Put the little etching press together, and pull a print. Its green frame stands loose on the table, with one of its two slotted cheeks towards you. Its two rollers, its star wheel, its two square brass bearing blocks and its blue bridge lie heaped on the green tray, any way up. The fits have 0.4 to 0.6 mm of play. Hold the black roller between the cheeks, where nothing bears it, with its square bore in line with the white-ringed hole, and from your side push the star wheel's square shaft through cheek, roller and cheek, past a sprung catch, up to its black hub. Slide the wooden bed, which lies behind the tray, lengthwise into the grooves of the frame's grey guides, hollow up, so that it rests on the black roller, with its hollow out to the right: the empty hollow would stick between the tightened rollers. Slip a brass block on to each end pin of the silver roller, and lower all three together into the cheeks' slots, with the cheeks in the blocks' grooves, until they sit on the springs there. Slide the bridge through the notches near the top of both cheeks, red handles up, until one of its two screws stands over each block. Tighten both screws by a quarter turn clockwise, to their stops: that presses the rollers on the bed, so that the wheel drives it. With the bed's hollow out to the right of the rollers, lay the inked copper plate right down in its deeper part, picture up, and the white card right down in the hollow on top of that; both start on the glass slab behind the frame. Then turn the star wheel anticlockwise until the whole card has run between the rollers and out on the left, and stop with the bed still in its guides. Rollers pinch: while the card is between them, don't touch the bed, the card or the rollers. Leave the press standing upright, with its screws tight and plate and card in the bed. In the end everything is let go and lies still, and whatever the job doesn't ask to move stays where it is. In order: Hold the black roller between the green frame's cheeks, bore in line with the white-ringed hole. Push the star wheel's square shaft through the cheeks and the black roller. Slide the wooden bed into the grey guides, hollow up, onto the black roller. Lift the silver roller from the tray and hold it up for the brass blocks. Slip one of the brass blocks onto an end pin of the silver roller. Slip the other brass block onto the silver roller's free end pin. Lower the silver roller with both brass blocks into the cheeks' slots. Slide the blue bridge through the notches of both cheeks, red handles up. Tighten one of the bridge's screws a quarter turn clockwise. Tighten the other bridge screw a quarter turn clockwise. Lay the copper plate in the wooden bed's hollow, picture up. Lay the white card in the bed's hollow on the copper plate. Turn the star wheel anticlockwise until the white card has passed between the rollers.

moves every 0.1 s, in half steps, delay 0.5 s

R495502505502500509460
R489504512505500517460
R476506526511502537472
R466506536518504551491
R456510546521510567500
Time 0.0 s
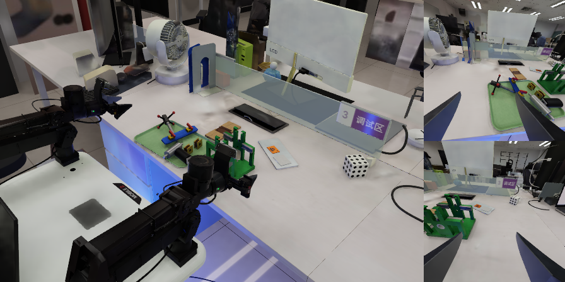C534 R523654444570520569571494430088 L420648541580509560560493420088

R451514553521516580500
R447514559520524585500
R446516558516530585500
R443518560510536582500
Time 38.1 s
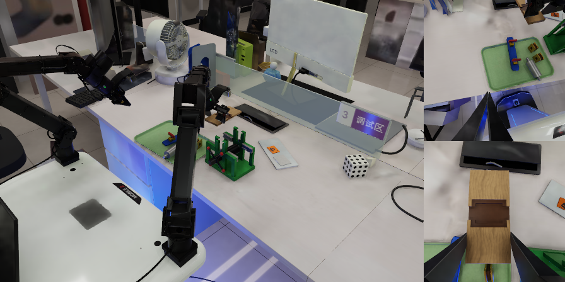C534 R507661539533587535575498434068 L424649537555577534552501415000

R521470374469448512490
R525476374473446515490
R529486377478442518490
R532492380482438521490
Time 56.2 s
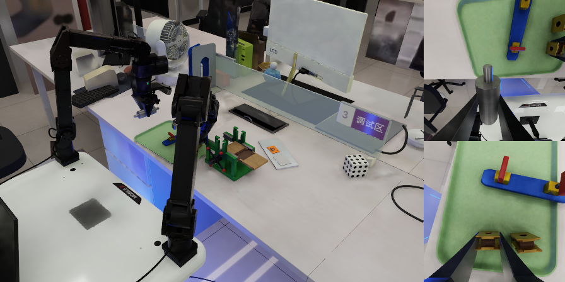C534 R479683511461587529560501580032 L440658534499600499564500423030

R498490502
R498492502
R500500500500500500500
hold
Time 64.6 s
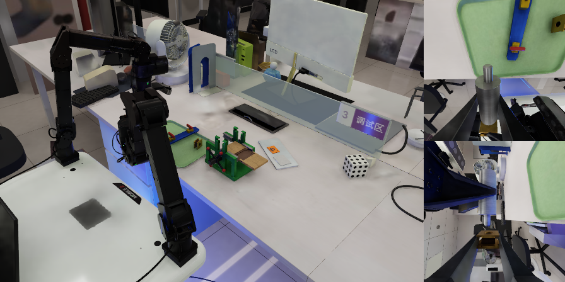C534 R427655523481502598501600498032 L440658534499600499564500423030

R506498501
R504496501
R504498501
hold
hold
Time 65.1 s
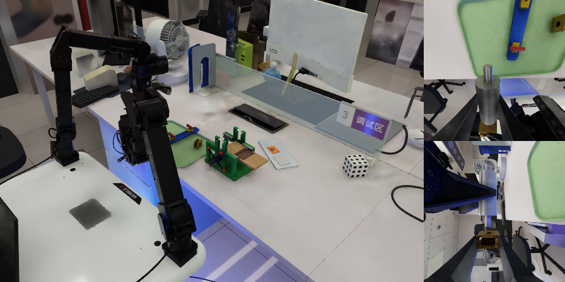C534 R426655523481502598500600498032 L440658534499600499564500423030

hold
hold
R504500503
R509498506
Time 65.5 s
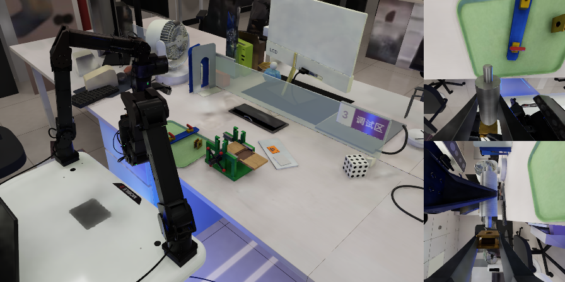C534 R427655523482501598500600499032 L440658534499600499564500423030

R513500509
R510500510
R512500513
R516502513
R517500516
R521500516500502498490 L496500497
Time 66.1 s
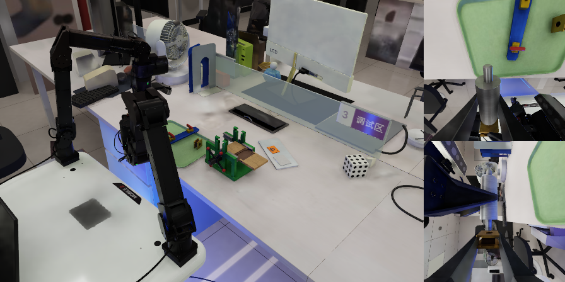C534 R429655524484501599500600499032 L440658534499600499564500423030

R510500510
hold
hold
hold
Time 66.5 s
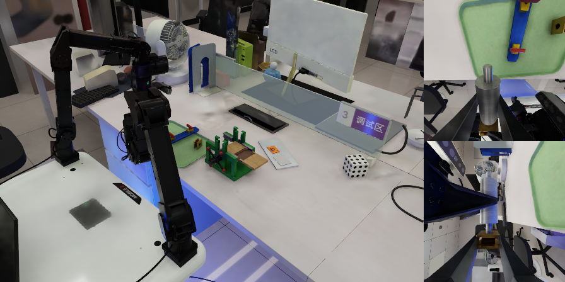C534 R432654527483501598500600499032 L440658534499600499564500423030

R502500500498500498514
R502500500500500500512
R502502500498500500510
hold
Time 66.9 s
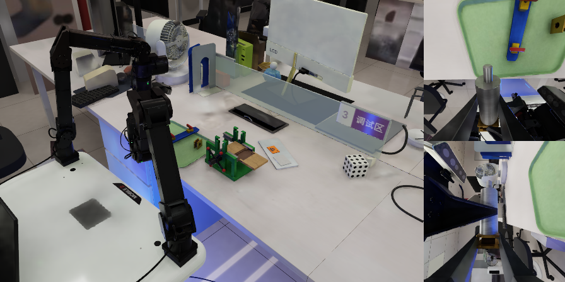C534 R432654528482501598500600499032 L440658534499600500564500423030

hold
hold
R500500492
R501502484
R507502456500500498500
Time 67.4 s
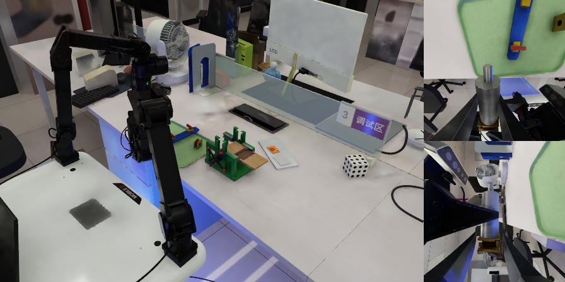C534 R433654528483501598500600499042 L439658533498600499564500423030

R511502435499500496500
R518504442495500475506
R522510460491500453506
R535530478482496427500 L500500500500502498490
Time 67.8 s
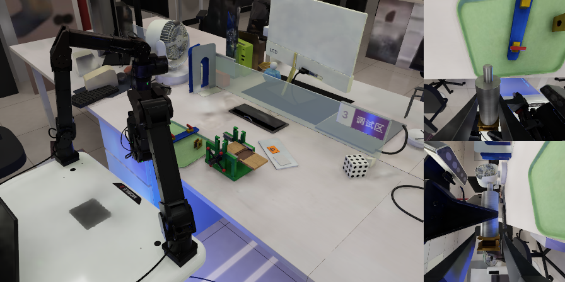C534 R433655527482502598501600498042 L439658534499600499564500423030

R545548487473492409500 L500500498
R555554491467484402500 L504490491489504494490
R559558489463478399500 L508480481480506490490
R565554491462470405500 L513462466462512478490
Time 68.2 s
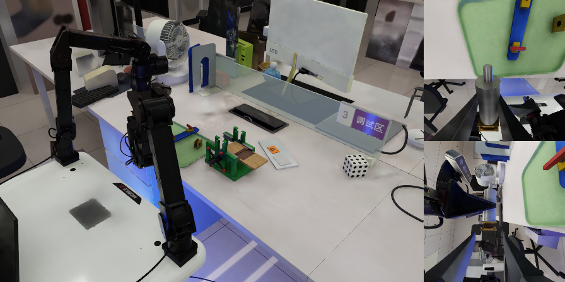C534 R435655516482506598514599496048 L440658534499600499564500423030

R569552491461464409500 L516450452451516468490
R573548490460456415500 L516450448452516466490
R576544489457450418500 L516452450456516467490
R578538489456444426500 L513466464468512475490
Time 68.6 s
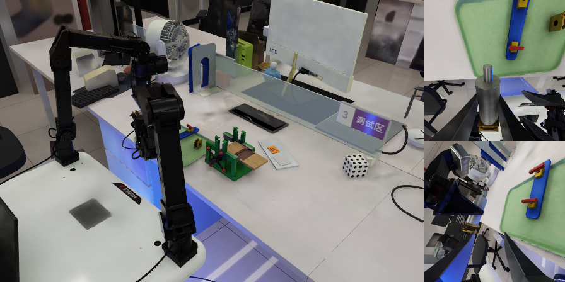C534 R446661515486532594565574484048 L440656533502600494563494423030

R580534489452438431500 L509476473477508481490
R579532491451430441500 L505486483488506487490
R578532487447424447500 L504490489493504493490
R573522490449418459500 L504494491495502497490
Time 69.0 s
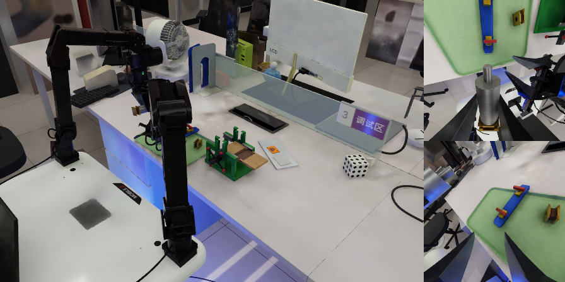C534 R460668514490560579596527492048 L443648526518592466553462424030

R569514491449412467500 L504496493495500497490
R554506494455416481500 L504496493495500497490
R540502494459420492500 L504496493495500497490
R517506497467440502500 L503496495
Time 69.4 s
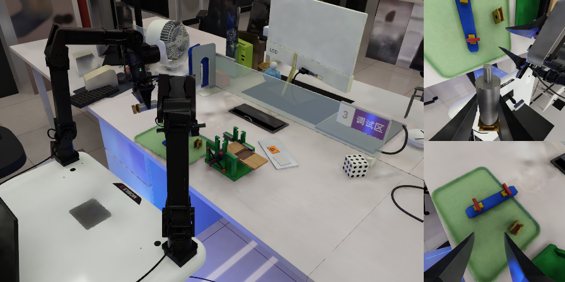C534 R477671516491582556596492528048 L444646523524588459547453425030

R504512499475458505500 L501498496
R491522494485476505500
R487530491491490504500
R489522492493496505500
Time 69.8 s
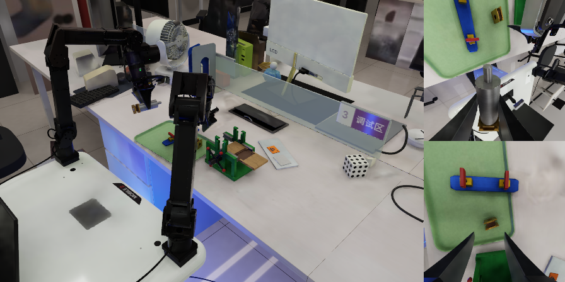C534 R490670520484595528569490572048 L444645523524588458546452426030

R491514496495498503500
R491508494
R493504495
R493504495
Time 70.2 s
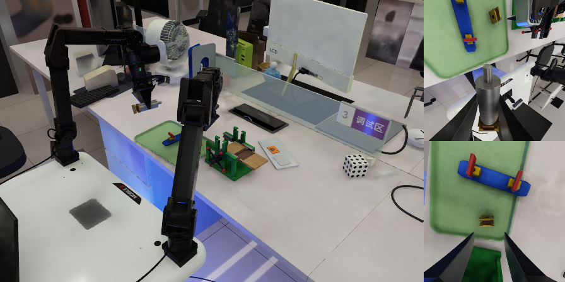C534 R491672521480597516555498584048 L444645523525587457546451426030

R493504495
R495504495
R497504495
hold
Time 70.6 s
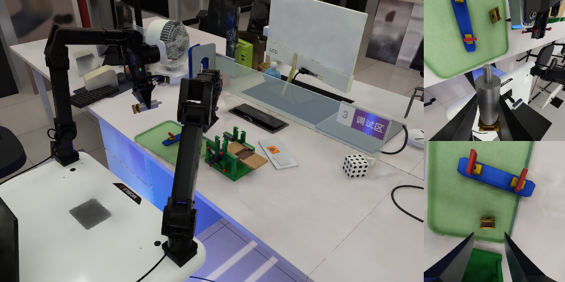C534 R491673521479597515554499584048 L444645522525587457546451426030

hold
hold
R496516501
R493532503502500502500
R488546508
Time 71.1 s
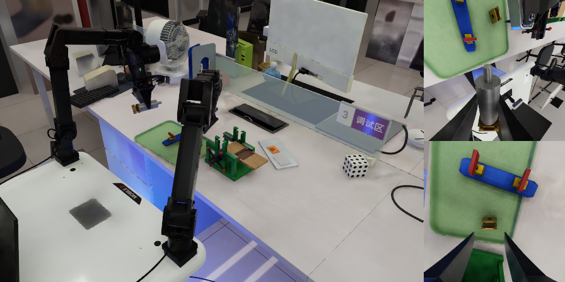C534 R490674520478597514554500584048 L444645522525587457546450426030

R487550512
R489538514
R494526511
R498512508
R499508506
R499504504
